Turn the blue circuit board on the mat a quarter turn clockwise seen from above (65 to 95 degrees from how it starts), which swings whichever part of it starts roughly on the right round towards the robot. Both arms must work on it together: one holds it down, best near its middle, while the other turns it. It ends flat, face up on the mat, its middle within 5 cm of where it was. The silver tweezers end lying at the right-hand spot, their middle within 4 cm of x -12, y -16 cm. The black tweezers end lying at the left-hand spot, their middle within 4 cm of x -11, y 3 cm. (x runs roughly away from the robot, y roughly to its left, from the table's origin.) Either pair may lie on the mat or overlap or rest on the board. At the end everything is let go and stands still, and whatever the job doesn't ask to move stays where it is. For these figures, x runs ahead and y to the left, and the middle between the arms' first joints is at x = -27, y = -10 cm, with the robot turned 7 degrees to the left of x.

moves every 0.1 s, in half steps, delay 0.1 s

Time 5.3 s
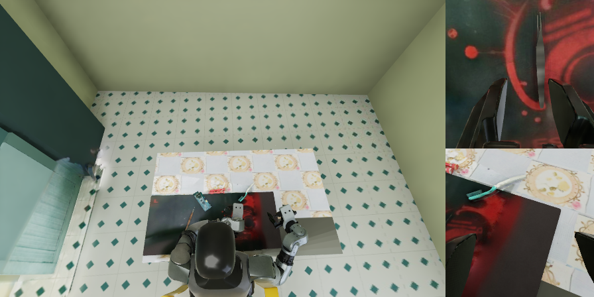C560 R569754316466559573592502540082e561742249 L522785309502596529599501489036e475738288

L515488515508506498500
L512488509506506498500
L512488505506506498500
L514488505506506498500
L514488505506506498500
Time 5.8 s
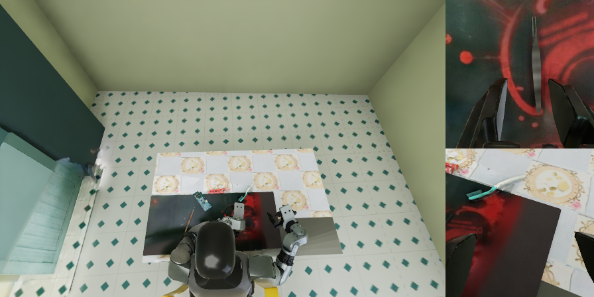C560 R569754316466559573592502540082e561742249 L523786310502596529599502488036e477739286

L512488505506504498500
L508494502
L506496500
L504496500
hold
